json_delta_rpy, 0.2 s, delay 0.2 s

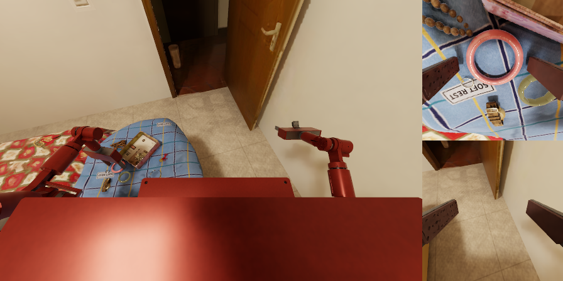R 609 -406 140, 75 0 -66, 1 -100 0, 94. L 429 580 28, -10 2 -100, -21 -98 0, 93. Base. Camera 113 0 812, 52 2 -85, 0 -100 -2

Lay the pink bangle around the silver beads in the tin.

{"left": {"position": {"x": 0.0, "y": 1.4, "z": -0.9}, "rotation": {"roll": 0.3, "pitch": 0.1, "yaw": 0.0}, "grip": 0.66}}
